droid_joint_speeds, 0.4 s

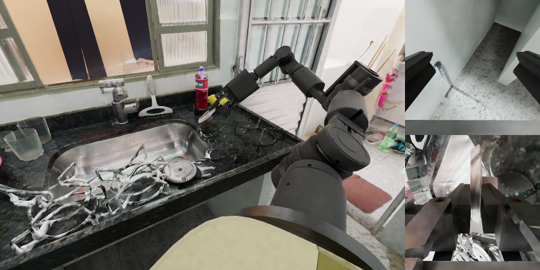R joints 27 -2 -2 -54 123 94 35, 454 -699 93, 60 47 -64, -64 -20 -74, 9. L joints -81 -90 104 -99 19 44 -21, 602 416 -353, 74 2 -67, 1 -100 -2, 78. Torso joints 34. Base. Head -57 32. Camera 87 -43 438, 46 -71 -53, -84 -54 0

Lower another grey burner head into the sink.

[0.03, 0.20, 0.09, 0.14, -0.04, 0.14, 0.10, 1.00, 0.00, 0.00, 0.00, 0.00, 0.00, 0.00, 0.00, 0.00, 0.000, 0.000, 0.000, 0.021, 0.00, 0.00]
